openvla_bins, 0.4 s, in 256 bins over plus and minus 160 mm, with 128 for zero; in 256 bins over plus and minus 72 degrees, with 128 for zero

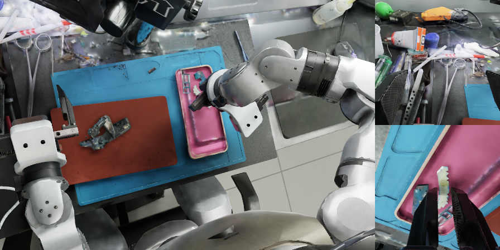R 31 -53 743, -33 5 94, -67 69 -27, 12. L -228 -42 570, -29 -91 31, 93 -19 32, 82. Camera 702, 33 -6 -94

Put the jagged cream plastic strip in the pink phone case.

128 128 128 128 128 128 84 128 128 128 128 128 128 255
